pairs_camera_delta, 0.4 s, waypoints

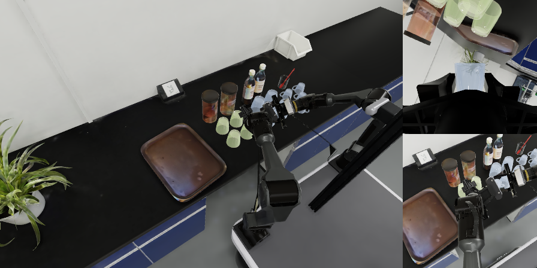R 303 -89 1091, -95 28 13, 25 94 -22, 49. L 210 -41 982, 8 2 100, -48 -87 6, 67. Camera 1002, 0 -62 -78

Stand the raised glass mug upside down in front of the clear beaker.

R: position x=+144 y=-80 z=+75 rotation rx=-5.3 ry=+15.8 rz=+21.1 grip=-42 | L: position x=-114 y=+16 z=-17 rotation rx=+0.3 ry=-11.1 rz=-14.5 grip=+1
